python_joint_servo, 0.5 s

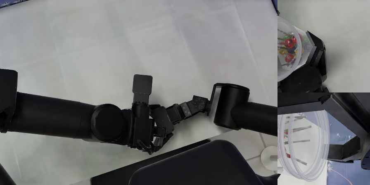R joints -12 -34 65 -79 -17 -28 38, 203 43 32, -9 97 -21, 100 10 1, 99. L joints -89 23 -129 -127 149 0 63, 203 27 89, 0 0 -100, -40 -92 0, 104. Camera 145 46 1106, 16 -5 -99, -31 -95 0
right.servo_j([-0.203, -0.601, 1.139, -1.387, -0.297, -0.490, 0.664])
right.gripper.move(0.099)
left.servo_j([-1.560, 0.405, -2.247, -2.224, 2.601, -0.002, 1.099])
left.gripper.move(0.104)

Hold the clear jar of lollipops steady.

right.gripper.move(0.080)
left.servo_j([-1.642, 0.296, -2.252, -2.105, 2.403, 0.488, 0.920])
left.gripper.move(0.088)
